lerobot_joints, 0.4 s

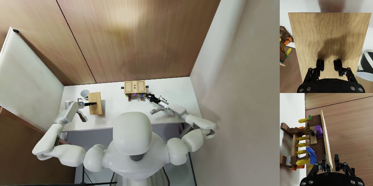R joints 64 58 -98 -88 -16 -22 -30, 527 -113 163, 60 80 4, 11 -13 98, 19. L joints -113 77 126 -89 69 -46 7, 500 367 140, 47 -41 -78, 18 91 -36, 36. Camera -136 -29 1298, 52 -2 -85, -7 -100 -3
{"right_j1.pos": 64.1, "right_j2.pos": 58.3, "right_j3.pos": -98.4, "right_j4.pos": -87.9, "right_j5.pos": -15.7, "right_j6.pos": -21.8, "right_j7.pos": -29.7, "right_grip.pos": 27, "left_j1.pos": -113.0, "left_j2.pos": 76.6, "left_j3.pos": 126.3, "left_j4.pos": -89.1, "left_j5.pos": 68.6, "left_j6.pos": -46.0, "left_j7.pos": 6.8, "left_grip.pos": 51}

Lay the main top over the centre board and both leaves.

{"right_j1.pos": 61.6, "right_j2.pos": 58.5, "right_j3.pos": -97.2, "right_j4.pos": -97.1, "right_j5.pos": -4.3, "right_j6.pos": -15.6, "right_j7.pos": -28.4, "right_grip.pos": 26, "left_j1.pos": -111.1, "left_j2.pos": 77.8, "left_j3.pos": 125.7, "left_j4.pos": -93.4, "left_j5.pos": 72.8, "left_j6.pos": -34.4, "left_j7.pos": 14.9, "left_grip.pos": 0}
